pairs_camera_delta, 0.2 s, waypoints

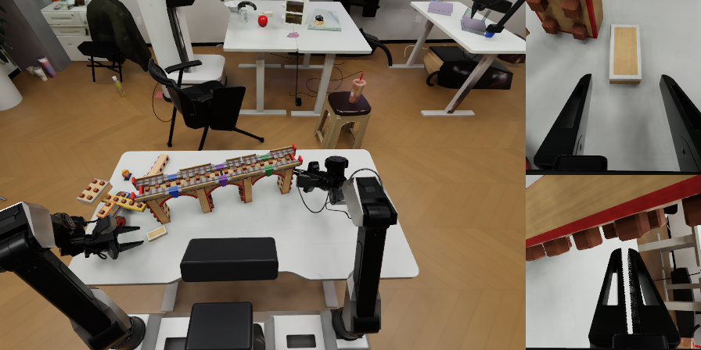R 130 -14 929, -69 -29 66, 15 -95 -26, 5. L -424 206 801, 75 -2 66, 50 68 -54, 52. Camera 804, 1 -63 -78

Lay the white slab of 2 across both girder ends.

R: position x=+0 y=+0 z=+0 rotation rx=-0.1 ry=+0.0 rz=+0.0 grip=-1 | L: position x=+4 y=+1 z=+4 rotation rx=-0.2 ry=+0.0 rz=+0.0 grip=+1
